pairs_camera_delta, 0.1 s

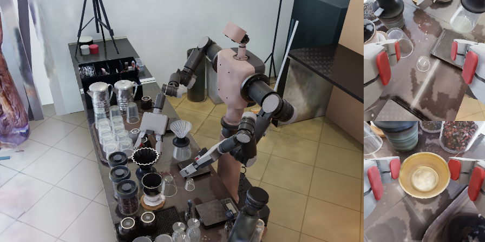R -200 214 1834, -23 96 -17, -93 -16 34, 75. L 42 228 1653, -50 40 77, 64 -43 64, 106. Camera 1266, 0 -83 -56

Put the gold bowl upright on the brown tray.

R: position x=-4 y=-21 z=-1 rotation rx=+0.2 ry=+3.3 rz=+2.1 grip=-52 | L: position x=+0 y=+0 z=+0 rotation rx=-0.1 ry=-0.1 rz=+0.0
